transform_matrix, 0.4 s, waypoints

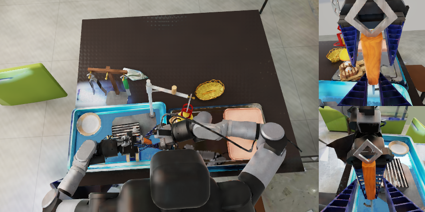R 294 72 247, -6 87 -48, 100 8 3, 50. L 296 64 204, 10 -99 -9, -99 -9 -5, 20. Camera 6 25 1356, 38 -2 -92, -7 -100 -1
right matrix: -0.067 0.996 -0.060 0.294 0.478 0.085 0.874 0.072 0.876 0.030 -0.482 0.247; gripper: 0.050
left matrix: -0.041 -0.995 0.095 0.296 -0.091 -0.091 -0.992 0.064 0.995 -0.049 -0.087 0.204; gripper: 0.020

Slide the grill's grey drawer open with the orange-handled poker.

right matrix: -0.066 0.996 -0.059 0.296 0.478 0.083 0.874 0.037 0.876 0.030 -0.482 0.266
left matrix: -0.039 -0.995 0.095 0.296 -0.090 -0.091 -0.992 0.064 0.995 -0.048 -0.086 0.205; gripper: 0.000
